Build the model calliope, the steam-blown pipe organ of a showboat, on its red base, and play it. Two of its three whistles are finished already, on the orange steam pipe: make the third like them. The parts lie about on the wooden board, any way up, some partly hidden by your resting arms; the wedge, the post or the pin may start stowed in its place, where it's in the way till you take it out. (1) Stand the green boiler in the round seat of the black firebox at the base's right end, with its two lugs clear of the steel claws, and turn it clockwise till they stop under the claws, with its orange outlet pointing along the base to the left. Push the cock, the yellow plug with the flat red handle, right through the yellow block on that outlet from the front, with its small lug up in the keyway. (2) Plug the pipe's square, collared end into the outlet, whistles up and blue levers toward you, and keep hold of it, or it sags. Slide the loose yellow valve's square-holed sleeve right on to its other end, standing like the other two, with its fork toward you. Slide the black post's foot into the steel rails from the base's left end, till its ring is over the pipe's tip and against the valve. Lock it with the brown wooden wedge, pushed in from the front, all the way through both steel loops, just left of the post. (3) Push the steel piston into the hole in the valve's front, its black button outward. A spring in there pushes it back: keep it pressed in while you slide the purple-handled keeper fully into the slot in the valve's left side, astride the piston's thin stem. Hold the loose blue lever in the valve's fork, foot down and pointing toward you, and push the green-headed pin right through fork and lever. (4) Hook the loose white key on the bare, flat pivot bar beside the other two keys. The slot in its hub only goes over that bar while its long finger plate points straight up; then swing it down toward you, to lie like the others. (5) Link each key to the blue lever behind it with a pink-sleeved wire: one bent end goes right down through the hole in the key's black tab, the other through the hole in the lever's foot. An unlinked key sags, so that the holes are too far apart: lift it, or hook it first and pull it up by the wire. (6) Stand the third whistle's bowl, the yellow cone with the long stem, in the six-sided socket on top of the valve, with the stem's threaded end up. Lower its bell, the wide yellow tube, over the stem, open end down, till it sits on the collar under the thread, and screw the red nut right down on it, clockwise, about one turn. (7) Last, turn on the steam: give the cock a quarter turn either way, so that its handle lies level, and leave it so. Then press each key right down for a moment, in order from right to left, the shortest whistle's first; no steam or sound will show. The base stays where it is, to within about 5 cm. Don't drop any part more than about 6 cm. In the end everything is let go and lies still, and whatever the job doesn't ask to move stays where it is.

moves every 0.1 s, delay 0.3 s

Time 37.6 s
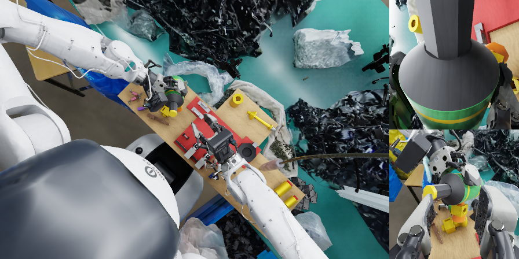C585 R504661273443505582581518556044e568604170 L487693294575555463434562457080e384602319

R516506470491504514500 L515515474507505488490
R511507478494503510500 L511509480504503492490
R510508478496504510500 L513505483505503493490e532504504
R509512472495505512500 L520502483508503491490e540501504
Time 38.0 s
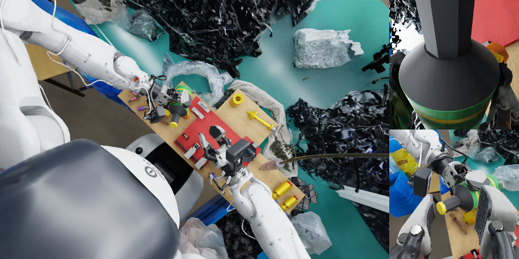C585 R510661263445504584576543548044e566606155 L492699286581543460444578471080e395608323

R508513474495505511500e486520461 L516502482507504493490
R506511476496505512500e484523462 L519498483508505494490
R506512474497507515500 L527491483511506491490
R504510481498506511500 L522490486507505493490e530495497
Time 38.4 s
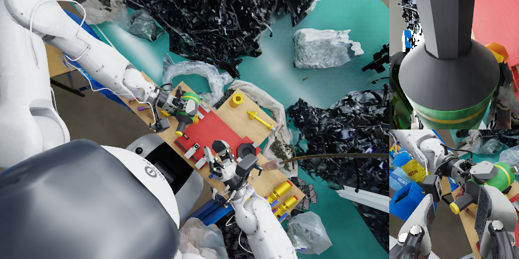C585 R514665253449502586571558540044e563611142 L499700279584537461453586480080e407610325

R502510484498505512500 L519489489505505495490e526491496
R501510482498506516500 L522487490508506495490
R500516482496507518500 L522484491507506495490
R498516485495507518500 L518485493504506496490
